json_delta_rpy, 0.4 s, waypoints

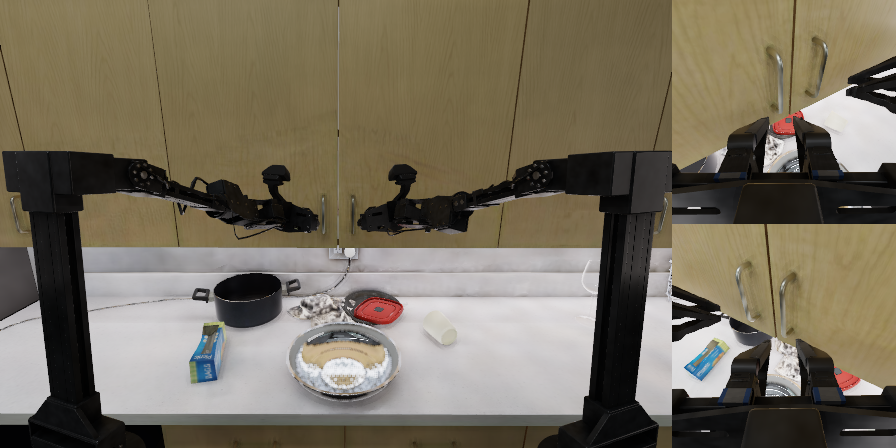R 524 -65 423, 81 54 -25, 56 -83 0, 28. L 523 74 420, 81 -53 -26, -54 -84 0, 28. Camera -289 1 627, 97 1 -25, 1 -100 0

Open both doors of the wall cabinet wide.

{"right": {"position": {"x": 12.8, "y": 9.6, "z": 6.2}, "rotation": {"roll": 0.6, "pitch": -0.8, "yaw": 0.0}, "grip": 0.42}, "left": {"position": {"x": 13.7, "y": -8.2, "z": 5.9}, "rotation": {"roll": -0.4, "pitch": -0.8, "yaw": 0.1}, "grip": 0.42}}
